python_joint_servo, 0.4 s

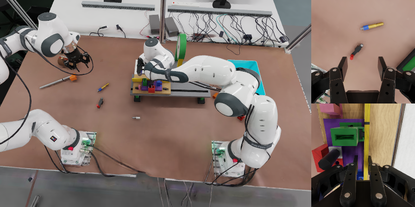R joints 52 34 0 -85 -1 119 -39, 435 31 177, 0 -2 -100, 100 5 0, 20. L joints -33 -30 22 -140 11 112 -54, 398 461 322, 0 -1 -100, 58 -81 1, 53. Camera -163 -22 1113, 41 2 -91, 7 -100 1
right.servo_j([0.912, 0.595, -0.001, -1.484, -0.011, 2.071, -0.684])
right.gripper.move(0.020)
left.servo_j([-0.577, -0.515, 0.384, -2.448, 0.194, 1.960, -0.937])
left.gripper.move(0.053)

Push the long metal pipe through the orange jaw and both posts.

right.servo_j([0.904, 0.566, -0.004, -1.468, -0.006, 2.030, -0.689])
